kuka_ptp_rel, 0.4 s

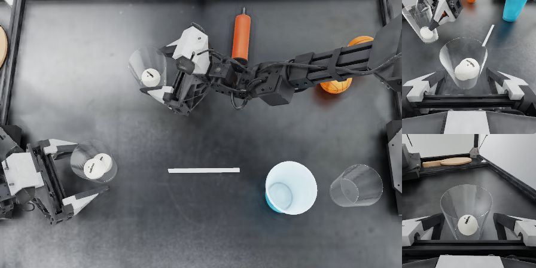R joints -19 33 18 3 -28 -4, 197 100 59, 31 86 -41, 94 -34 0, 81. L joints -47 14 80 -70 -66 -2, 0 210 46, 38 -82 -43, -91 -41 -3, 80. Camera -156 -1 809, 28 1 -96, -1 -100 -1

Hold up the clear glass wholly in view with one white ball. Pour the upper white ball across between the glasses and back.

R: PTP_REL {A1 -0.01, A2 2.12, A3 -2.88, A4 0.07, A5 0.76, A6 -0.09}
L: PTP_REL {A1 2.86, A2 1.81, A3 -0.64, A4 2.96, A5 -0.65, A6 -1.02}
